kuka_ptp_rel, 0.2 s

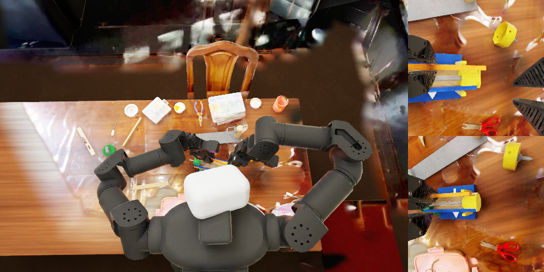R joints -100 -49 96 -130 66 -70 21, 284 -92 225, 1 27 -96, -96 28 7, 12. L joints -49 38 -71 -119 5 52 -60, 331 -21 113, -14 -48 -87, -96 28 0, 8. Camera 28 25 1325, 33 0 -94, -2 -100 0

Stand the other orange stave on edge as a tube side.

R: GRIP(11.8)
L: PTP_REL {A1 0.06, A2 -0.30, A3 -0.22, A4 0.77, A5 0.00, A6 -0.28, A7 -0.10}
L: GRIP(0.0)
